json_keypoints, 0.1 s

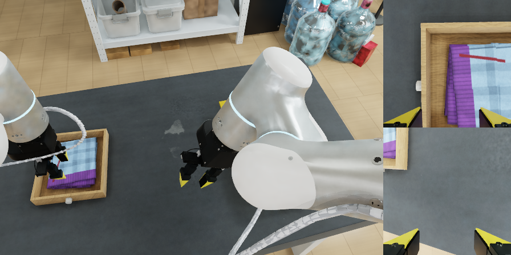R 483 20 192, 0 50 -87, 1 -87 -50, 50. L 628 363 123, -3 0 -100, 100 -6 -3, 49. Camera 166 82 862, 58 -11 -81, -19 -98 0
{"right": {"points": [483.0, -39.7, 296.4, 482.5, 50.2, 209.5, 483.4, -10.5, 174.9]}, "left": {"points": [631.3, 362.6, 242.5, 662.7, 361.0, 121.6, 593.4, 365.0, 123.5]}}

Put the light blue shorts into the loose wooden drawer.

{"right": {"points": [483.2, -39.8, 296.2, 482.8, 50.1, 209.4, 483.6, -10.6, 174.7]}, "left": {"points": [643.6, 348.5, 302.0, 683.0, 345.4, 182.0, 603.9, 350.1, 182.0]}}
